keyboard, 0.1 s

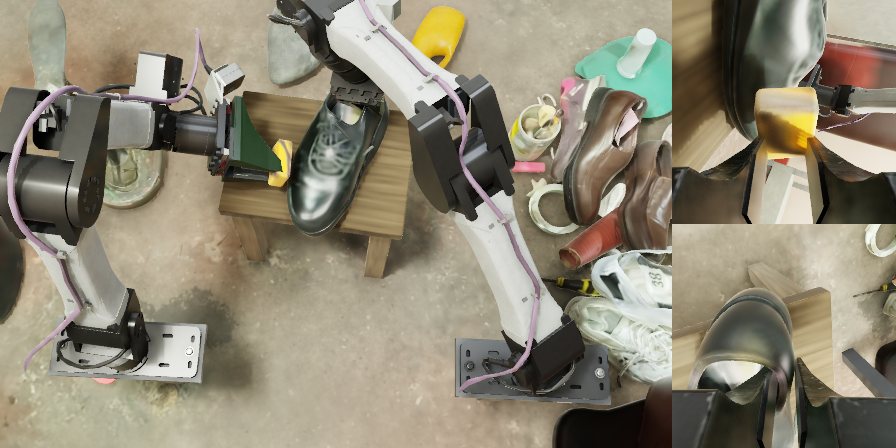R 58 962 493, 39 90 18, 89 -32 -32, 14. L -90 944 384, 94 34 0, 34 -94 1, 30. Camera 1292, 0 95 30, 100 0 0

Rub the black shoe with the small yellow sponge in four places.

R> x14 L> d4 f6 s3 q1 x12
